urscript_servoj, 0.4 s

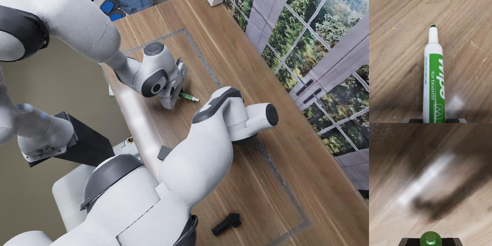R joints 5 50 8 -88 21 121 92, 623 -59 36, -30 36 -88, -76 -65 0, 15. L joints 0 32 -12 -129 -33 172 116, 552 143 37, 19 -23 -96, -76 -65 0, 17. Camera 379 -216 855, 14 27 -95, 87 -48 0
servoj([0.0791, 0.8738, 0.1446, -1.5366, 0.3661, 2.1189, 1.6010]) # right
rq_move(205) # right
servoj([-0.0023, 0.5547, -0.2178, -2.2511, -0.5744, 3.0063, 2.0303]) # left
rq_move(199) # left

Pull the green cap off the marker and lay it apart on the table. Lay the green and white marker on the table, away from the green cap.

servoj([0.0512, 0.8825, 0.1326, -1.5287, 0.3600, 2.1058, 1.5665]) # right
rq_move(231) # right
servoj([0.0490, 0.5812, -0.2172, -2.2196, -0.5600, 2.9878, 2.0724]) # left
rq_move(224) # left
